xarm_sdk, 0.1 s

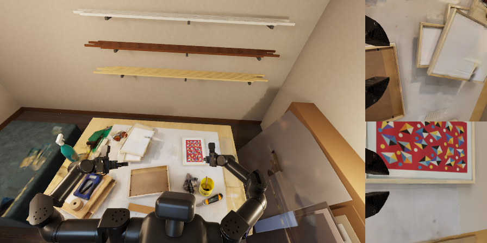R 603 -235 60, 53 3 -85, 7 -100 0, 27. L 438 413 179, 50 -29 -82, 2 -94 35, 51. Camera -122 -14 1241, 70 1 -71, 5 -100 4
right.set_servo_cartesian([602.6, -235.0, 59.6, 179.9, -31.8, 3.9])
right.set_gripper_position(218)
left.set_servo_cartesian([438.2, 412.7, 178.7, 156.8, -27.4, 12.4])
left.set_gripper_position(416)

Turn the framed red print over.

right.set_servo_cartesian([600.3, -233.9, 55.6, 179.9, -31.8, 4.1])
right.set_gripper_position(241)
left.set_servo_cartesian([461.1, 346.5, 179.7, 152.0, -25.4, 16.0])
left.set_gripper_position(419)
